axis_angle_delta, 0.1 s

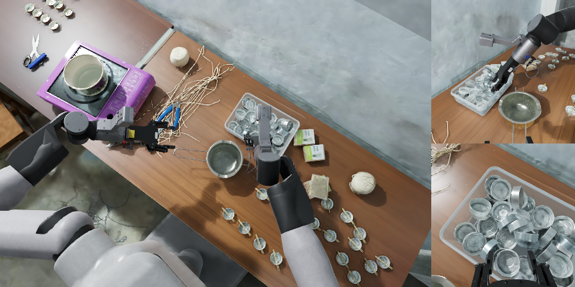R 523 131 61, 44 40 -80, 67 -74 0, 50. L 298 309 177, 64 -63 -44, -71 -71 -1, 55. Camera 202 28 1034, 20 19 -96, 68 -73 0

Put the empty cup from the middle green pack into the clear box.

right position: 0.0 0.1 0.2; rotation: 0.75 0.05 0.66 0.1; gripper: 5.0
left rotation: 0.24 -0.91 -0.35 0.1; gripper: 5.6
